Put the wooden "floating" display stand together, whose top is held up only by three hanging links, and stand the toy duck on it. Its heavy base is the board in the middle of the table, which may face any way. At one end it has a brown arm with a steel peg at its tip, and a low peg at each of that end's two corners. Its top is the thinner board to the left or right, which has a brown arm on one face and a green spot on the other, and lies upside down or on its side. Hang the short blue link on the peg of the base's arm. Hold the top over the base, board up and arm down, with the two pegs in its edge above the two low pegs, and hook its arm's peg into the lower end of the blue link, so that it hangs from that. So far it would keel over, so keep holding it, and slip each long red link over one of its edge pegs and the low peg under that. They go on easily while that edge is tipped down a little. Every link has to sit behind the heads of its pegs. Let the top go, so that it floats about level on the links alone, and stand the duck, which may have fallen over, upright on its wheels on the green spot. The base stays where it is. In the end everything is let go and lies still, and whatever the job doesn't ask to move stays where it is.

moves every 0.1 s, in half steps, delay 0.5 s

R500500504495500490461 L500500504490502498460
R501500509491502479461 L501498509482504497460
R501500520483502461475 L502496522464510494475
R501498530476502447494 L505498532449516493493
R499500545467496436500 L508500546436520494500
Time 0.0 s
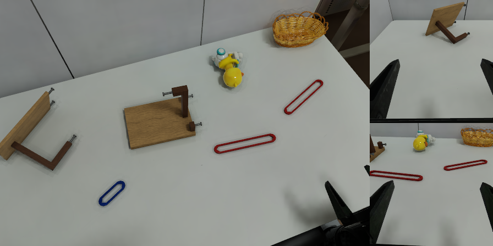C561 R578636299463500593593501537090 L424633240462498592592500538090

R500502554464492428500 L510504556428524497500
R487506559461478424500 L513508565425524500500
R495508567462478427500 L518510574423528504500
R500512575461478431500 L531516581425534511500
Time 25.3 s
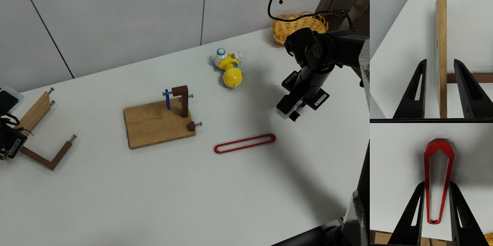C561 R575663361513598514431499572023 L402638326493574567582543462030

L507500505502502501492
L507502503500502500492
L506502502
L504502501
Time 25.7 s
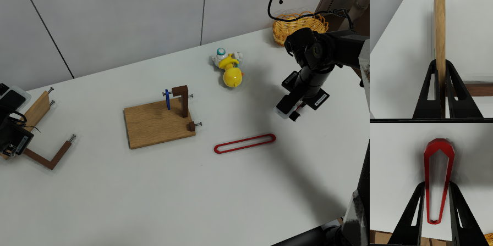C561 R575663361513598514431499572023 L402641328493574567582542462008

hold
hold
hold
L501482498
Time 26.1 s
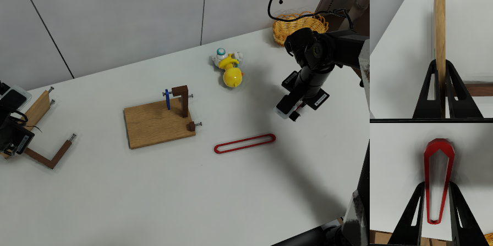C561 R575663361513598514431499572023 L402642329493574567582543462008

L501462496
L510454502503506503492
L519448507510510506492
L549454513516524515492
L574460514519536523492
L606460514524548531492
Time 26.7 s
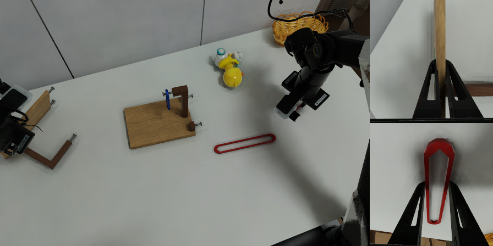C561 R575663361513598514431499572023 L402641328493576565582541461008

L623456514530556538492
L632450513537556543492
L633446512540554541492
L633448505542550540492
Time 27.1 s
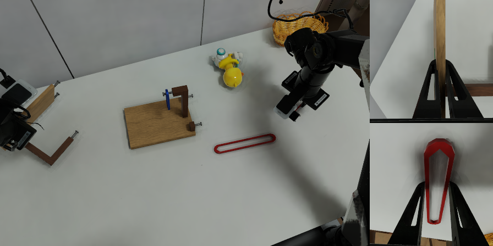C561 R575663361513598514431499572023 L411633330497570571571552452008

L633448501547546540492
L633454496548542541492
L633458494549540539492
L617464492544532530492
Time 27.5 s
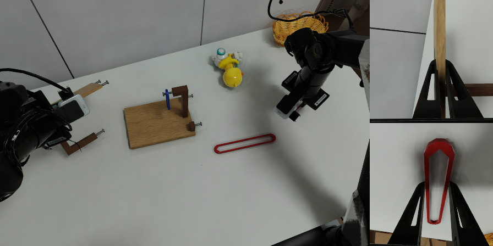C561 R575663361513598514431499572023 L436626334511554584530579446008

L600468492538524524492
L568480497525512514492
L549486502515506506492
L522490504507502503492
